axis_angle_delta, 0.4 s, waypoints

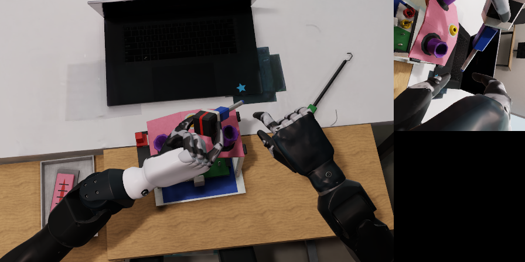R 466 -114 264, 60 59 -54, 51 24 83, 32, tips 10 91 162, 11 146 178, -5 100 117, -19 108 113, -38 117 111. L 456 -15 307, 92 -39 3, -38 -89 26, 36, tips 10 100 159, 11 159 162, 26 112 111, 34 109 111, 57 108 108. Camera 117 6 1117, 37 -1 -93, -3 -100 0

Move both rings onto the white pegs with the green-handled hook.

right position: 2.8 -3.9 -4.1; rotation: -0.99 -0.12 0.04 18.2; gripper: 3.7; index: 0.0 -0.1 0.0
left position: 0.7 0.4 1.5; rotation: 0.36 0.73 0.57 16.6; gripper: 0.0; thumb: 0.0 0.0 0.0; index: 0.0 0.0 0.0
